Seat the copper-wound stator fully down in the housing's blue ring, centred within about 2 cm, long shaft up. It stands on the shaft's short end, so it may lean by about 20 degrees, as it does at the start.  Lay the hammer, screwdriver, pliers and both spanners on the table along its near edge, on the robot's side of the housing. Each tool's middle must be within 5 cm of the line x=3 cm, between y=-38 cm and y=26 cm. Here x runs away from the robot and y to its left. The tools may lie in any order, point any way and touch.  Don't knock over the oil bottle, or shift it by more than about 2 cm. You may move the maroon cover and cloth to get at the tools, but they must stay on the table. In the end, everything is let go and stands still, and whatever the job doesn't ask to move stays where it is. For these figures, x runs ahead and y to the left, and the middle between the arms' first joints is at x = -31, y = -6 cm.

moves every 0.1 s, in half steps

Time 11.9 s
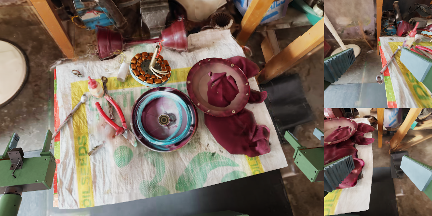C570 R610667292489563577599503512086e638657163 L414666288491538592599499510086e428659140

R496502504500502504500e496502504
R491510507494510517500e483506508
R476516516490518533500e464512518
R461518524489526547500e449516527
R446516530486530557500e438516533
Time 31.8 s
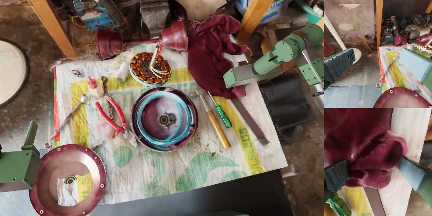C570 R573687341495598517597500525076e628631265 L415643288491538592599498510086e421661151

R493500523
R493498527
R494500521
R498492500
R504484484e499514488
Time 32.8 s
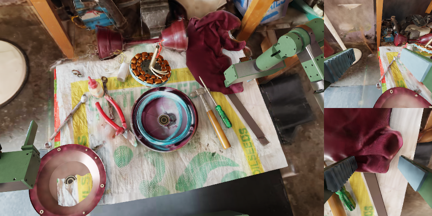C570 R572681340495598518596500526076e626631265 L415643288491538592599498510086e421661151

R506484485500500500464
R506480485500500500464
R503488490500500500480e495508493
R503490492e493508493
R503484488
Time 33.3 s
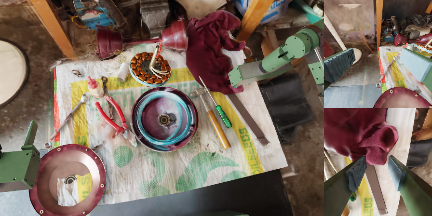C570 R574677337496598518597500526040e627632263 L415643288491538592599498510086e421661151

R501490492
hold
hold
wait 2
R487504487502494500500e491514487
R455512451506480503500e469548454
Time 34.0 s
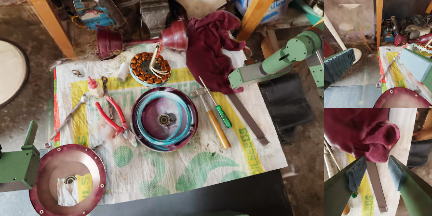C570 R572677334494598519595500530040e625635259 L415643288491538592599498510086e421661151

R429516414509470507500e443582411
R435514392513472507500e429596376
R464510389513482507500e429586361
R494506405510492505500e439564373
R507506438e459536417
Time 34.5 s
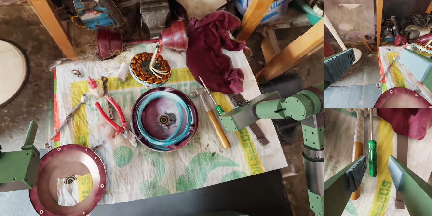C570 R562679309486595527588500547040e610655231 L415643288491538592599498510086e421661151

R503506474e484512466
R500500496
hold
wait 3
R498512504
R495524508
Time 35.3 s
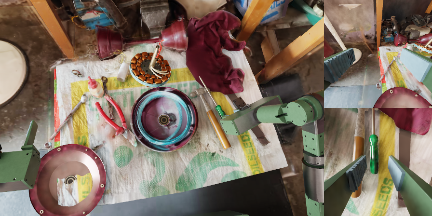C570 R562680308485595528588500547040e608656227 L415643288491538592599498510086e421661151

R495526506
R497520506500498500500
R497522506
R495526506
R495524506
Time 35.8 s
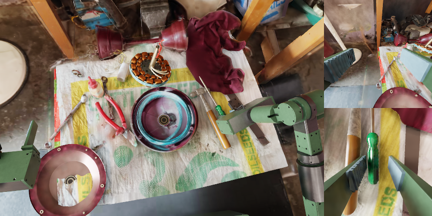C570 R561687310485595528588500547040e608657226 L415643288491538592599498510086e421661151

R498516504
R500506502500500500460
R500500500500500500460
R500500500500500500477
R500502500500500500480
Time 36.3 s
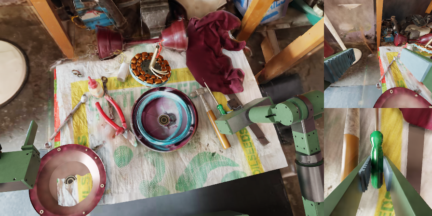C570 R561688310485595528588500547020e608657226 L415643288491538592599498510086e421661151

R500500500500500500480
R500500500500500500480
R495494491
R490488483
R486486480
R486486480
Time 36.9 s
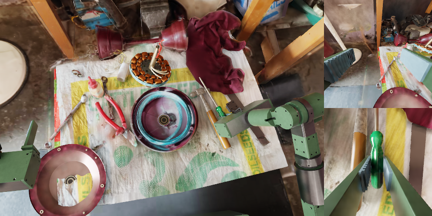C570 R559686307485595528588500548020e607657225 L415643288491538592599498510086e421661151

R493480489
R498474498
R500472500
R500476500
R500488500
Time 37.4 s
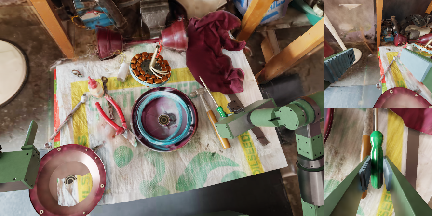C570 R558680306485595527588500548020e606656226 L415643288491538592599498510086e421661151

hold
hold
hold
R504502498500496500490e508500501
R515504494502486500490e530504499
R528506487502474498490e556506500
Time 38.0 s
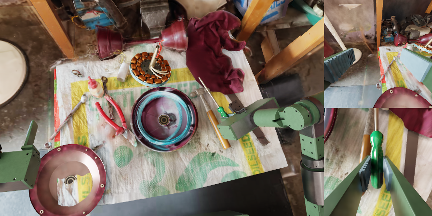C570 R560680305483595527584500555020e611656227 L415643288491538592599498510086e421661151

R543510478502464498490e583504499
R552510467502456498490e603502493
R559510454502450496490e616496490
R563510442502446496490e622488485
R564508433500446498490e623482481
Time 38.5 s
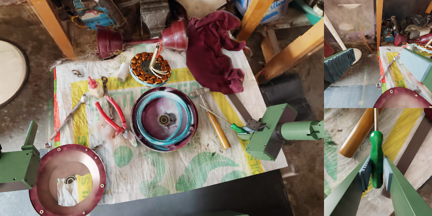C570 R573682292473595519550497587020e638655224 L415643288491538592599498510086e421661151

R562504426498448498490e615474478
R556502428496454500490e603472479
R550500433494462499490e585472481
R540500446496470500490e564476485
R524500468498482500490e539484490
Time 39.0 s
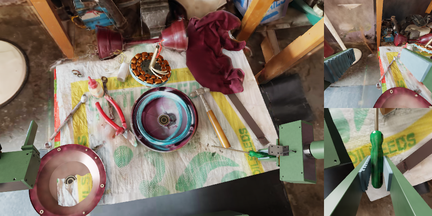C570 R586683275469595505515500599020e661649219 L415643288491538592599498510086e421661151

R509500489e514494498
hold
hold
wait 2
R500512500
R500524500
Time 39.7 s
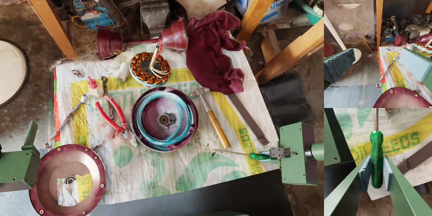C570 R586684275469595504513500599020e663649218 L415643288491538592599498510086e421661151

R500518500
R500518500
R500524500
R500516498500500500516
R500504500500500500516
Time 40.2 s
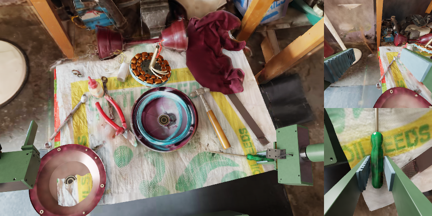C570 R586688275469595504513500599030e663649216 L415643288491538592599498510086e421661151

R500502500500500500511
hold
hold
hold
R500488500
R500476500
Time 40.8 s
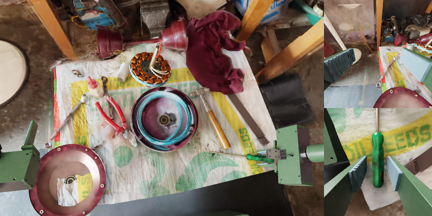C570 R586687274469595504513500599035e663649216 L415643288491538592599498510086e421661151

R500478500
R500478500
R500474500
R500482500
R500482500500500500507
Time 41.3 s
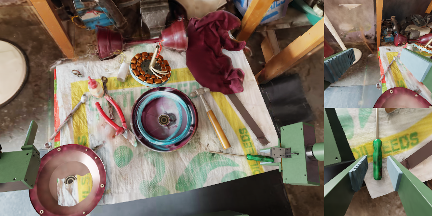C570 R586682274469595504513500599038e663648219 L415643288491538592599498510086e421661151

R500476500500500500507
R500472502
R500480500
R500480500
R500474500
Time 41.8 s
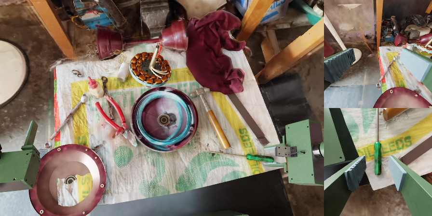C570 R587675274469595504513500599042e662647222 L415643288491538592599498510086e421661151

R500474502
R500486502
hold
hold
hold
R497502506500504500500e494502501
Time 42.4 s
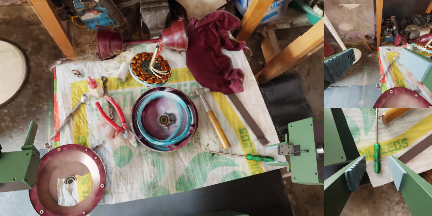C570 R587673275469595504514500599042e660647225 L415643288491538592599498510086e421661151

R485504525500514500500e477508508
R471508549500526502500e454516517
R458512568502538502500e433520521
R447514579502546502500e415522525
R436514586500550502500e400520529
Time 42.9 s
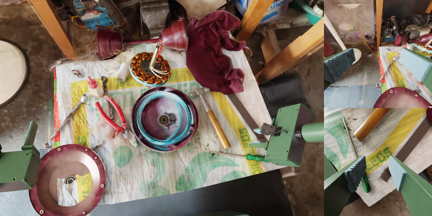C570 R577676291472595515546500589042e645651229 L415643288491538592599498510086e421661151

R430512585500552502500e388516530
R427512579500554502500e383512523
R426512568498552502500e383504521
R425508556498548500500e385498518
R429504545498544500500e392492512
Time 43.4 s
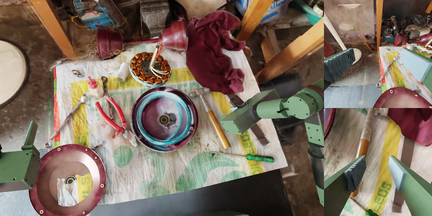C570 R558679310482595525583501556042e616653235 L415643288491538592599498510086e421661151

R436500533500538500500e405490508
R445500524500530498500e421488503
R458498516500520498500e439488501
R475498507500512500500e466494500
R490500501e488498501
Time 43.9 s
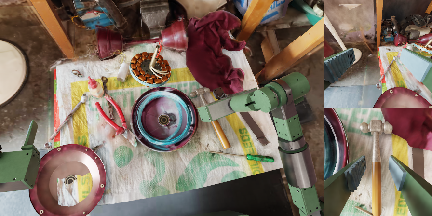C570 R548679315488595529593501537042e599651236 L415643288491538592599498510086e421661151

R498498500
hold
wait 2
R498512504
R495524508
R495526508
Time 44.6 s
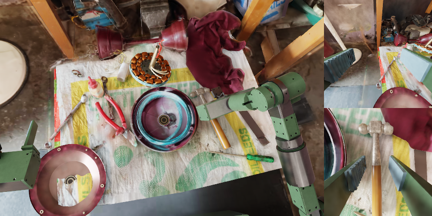C570 R547682317488595529593501536042e599651236 L415643288491538592599498510086e421661151

R497520506
R497520508
R497524508
R497526508
R498518504
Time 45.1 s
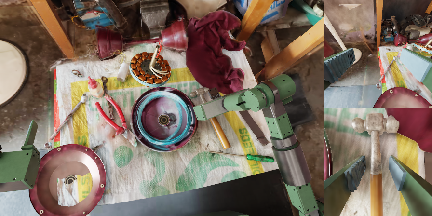C570 R546688319488595529593501536042e599651235 L415643288491538592599498510086e421661151

R500506500500500498460
R500500500500500498460
R500500500500500500475
R500500500500500500482
R500500500500500500482
R500500500500500500482
R500488500
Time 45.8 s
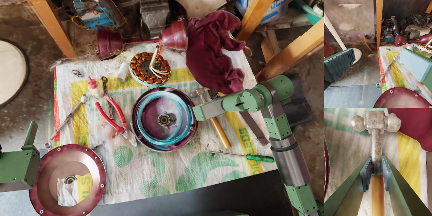C570 R546688318489595529593500536018e599651235 L415643288491538592599498510086e421661151

R500476500
R500472500
R500482502
R500482502
R500474500
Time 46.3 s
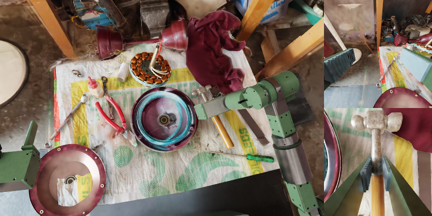C570 R546683318489595528593500536018e598650237 L415643288491538592599498510086e421661151

R500472502
R500472502
R498474502
R498474502
R500472500
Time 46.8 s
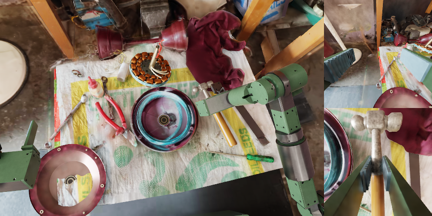C570 R546676318489595528593500536018e597648240 L415643288491538592599498510086e421661151

R500476500
R500488502
hold
hold
hold
R500498498502496500490e508502499
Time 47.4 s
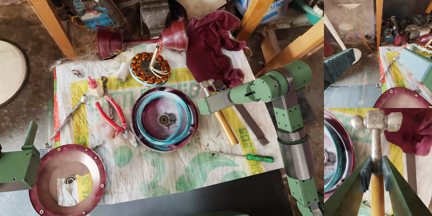C570 R546673318489595529593500536018e598648241 L415643288491538592599498510086e421661151

R501498490502484500490e524506499
R502494478504472502490e544510501
R508494463506462501490e564514499
R510498445506450499490e579514497
R512502427504442498490e589512494
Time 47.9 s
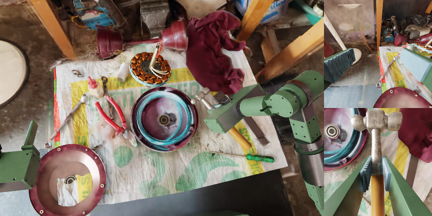C570 R546672307478594527574498567018e612650240 L415643288491538592599498510086e421661151

R518508407502438498490e596508490
R522512394500436496490e598504489
R527516384498436496490e592500486
R531518385494442495490e584496485
R530516395494450495490e570494486
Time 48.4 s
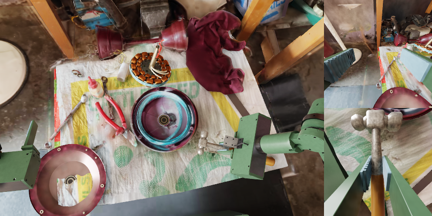C570 R552675278469595509524498597018e635651237 L415643288491538592599498510086e421661151

R525512416494462497490e554494488
R518508450496480500490e533496492
R508502483498492500490e513498495
hold
hold
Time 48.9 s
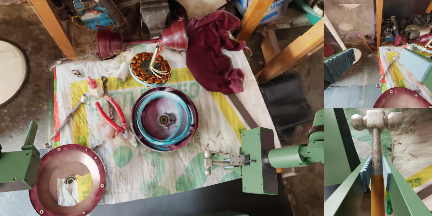C570 R556676269470595502510501599018e642650235 L415643288491538592599498510086e421661151

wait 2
R500512500
R500524500
R500526500
R500526500
R500526500
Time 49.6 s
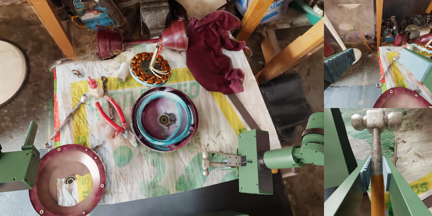C570 R555682269469595502510501600018e643651233 L415643288491538592599498510086e421661151

R500528500
R500528498
R500526498
R500522500
R500512500500500500516
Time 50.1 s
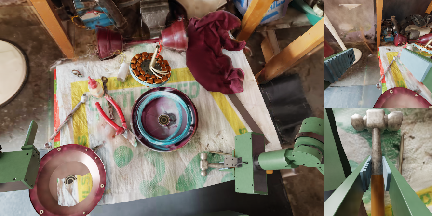C570 R555688269469595502510501600020e644652230 L415643288491538592599498510086e421661151

R500502500500500500516
R500500500500500500511
hold
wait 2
R502488500
R502476500
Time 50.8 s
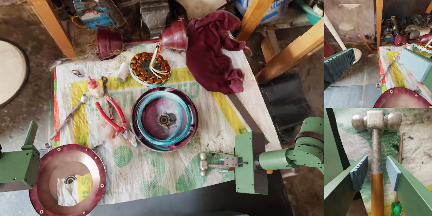C570 R555687269469595502509501600033e644652230 L415643288491538592599498510086e421661151

R500478500
R498478500
R500474500
R500482500
R500484500
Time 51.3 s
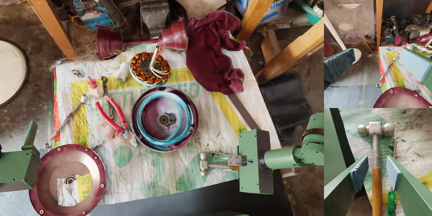C570 R556681269469595503510500600033e643651233 L415643288491538592599498510086e421661151

R500476500
R500478502
R498490502
hold
hold
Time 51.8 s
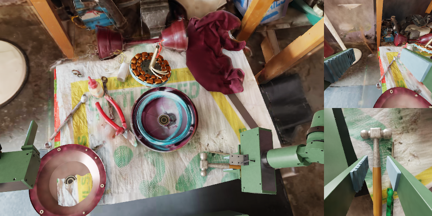C570 R556678269469595503510500600033e644650234 L415643288491538592599498510086e421661151

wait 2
R518494504500508502500e515500490
R561476513499530508500e552498467
R612456522499550512500e591492442
R648442522503560512500e613482424
R657434515507560509500e617470420
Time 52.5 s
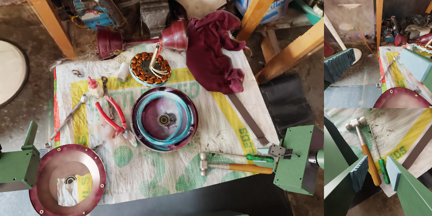C570 R580666273464592517547502588033e660648223 L415643288491538592599498510086e421661151

R636440505508548505500e598464434
R587462499506530501500e561474456
R534488498502510500500e524488484
R506498501
hold
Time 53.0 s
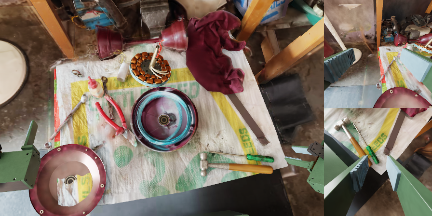C570 R595660274466590527562500578033e673644214 L415643288491538592599498510086e422661151

hold
hold
L505510507498500498500e501502508
L520536520489498489500e507506531
L542564539478496478500e513512562
L565584553471496469500e519512589
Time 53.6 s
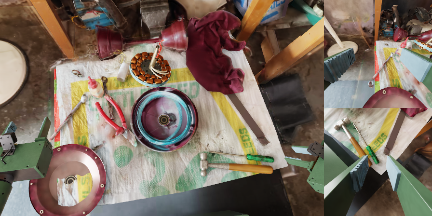C570 R595660274466590526562500578033e673644214 L421654294495550587598488513086e423662161

L586594562464496464500e524510609
L604594564458494465500e528502630
L614582559453492469500e531492642
L617562549448490474500e532478652
L613540536448490482500e533464655
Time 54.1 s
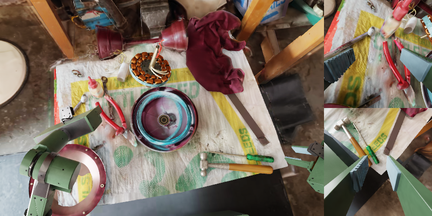C570 R595660274466590526562500578033e673644214 L450678308508583556590470532086e431660196

L598516523451488493500e534452647
L579494513454486501500e533442638
L558476506457486509500e531434624
L538464500464486514500e529434606
L525458497474488515500e523442581
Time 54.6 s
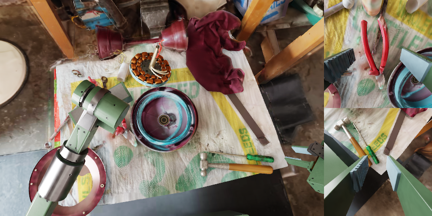C570 R595660274466590526562500578033e673644214 L467675309498598519584492553086e439645228

L512464497481490512500e518454558
L504478498489494507500e510472533
L502490500e503490512
L502496502
hold
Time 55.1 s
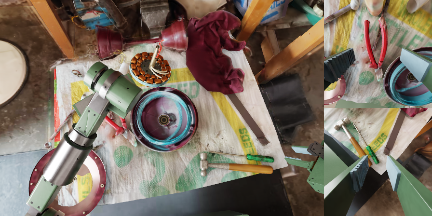C570 R595660274466590526562500578033e673644214 L468671309493599511583499556086e441640235

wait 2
L498512500
L498524500
L498528500
L496528500
L496520500
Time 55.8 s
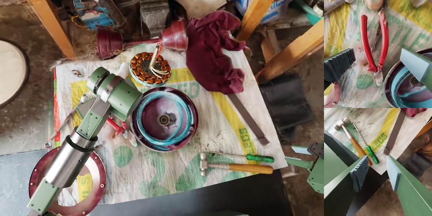C570 R595660274466590526562500578033e673644214 L468676309494599511583499556086e440641234

L498520502e482502500
L498526502e482502498
L496528502500502502500
L498528502
L496526502
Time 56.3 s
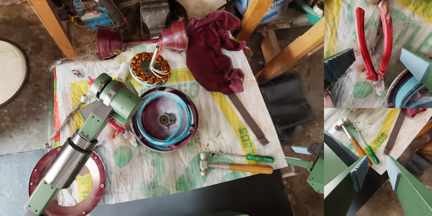C570 R595660274466590526562500578033e673644214 L468683309493599511583499556086e437642233

L498524502
L498524502
L498522502
L498520502
L498510502500500500460
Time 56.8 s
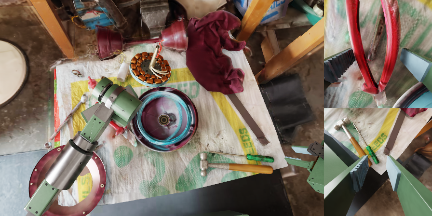C570 R595660274466590526562500578033e673644214 L467689310493599511583499556078e437643231

L500502500500500500460
L500502500500500500460
L500500500500500500460
L500500500500500500460
L500500500500500500460
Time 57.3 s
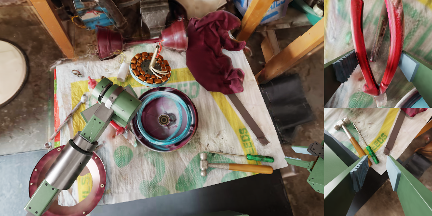C570 R595660274466590526562500578033e673644214 L467689310493599511583500556065e436644231

L498490496
L495480489
L493476489
L497482494
L498480496
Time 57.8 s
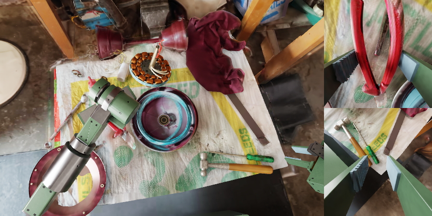C570 R595660274466590526562500578033e673644214 L466685307493599511583500556065e436644231

L498474498
L500474500
L500486500
hold
hold
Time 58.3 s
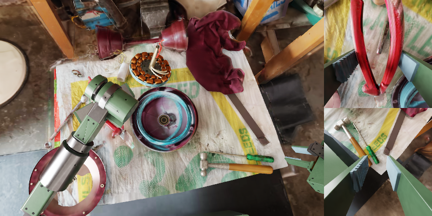C570 R595660274466590526562500578033e673644214 L465681307492599511583500556065e436643232

hold
L503498490
L508494479
L509494475
L509496475
L506498481
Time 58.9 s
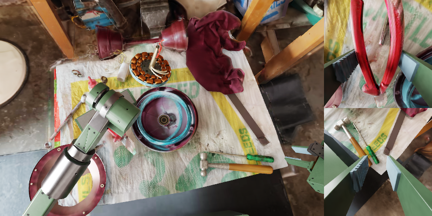C570 R595660274466590526562500578033e673644214 L467680302493599511583500556065e437645229

L506496481
L509494477
L509494475
L509494475
L509496473
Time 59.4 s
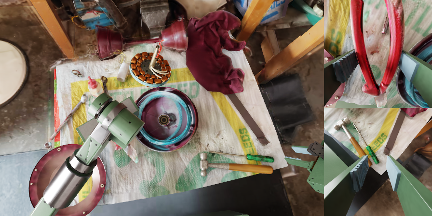C570 R595660274466590526562500578033e673644214 L469678296493599511583500556065e438647226

L509496473e493506491
L509496475e491506493
L506496483
L510498483
L516498480500496500490
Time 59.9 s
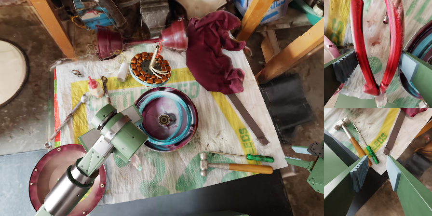C570 R595660274466590526562500578033e673644214 L472677290493599511583500556065e438649224

L518498480500494500490
L518498480500494500490
L518498480500494500490
L519498478500494500490e500502496
L516498480e496500500
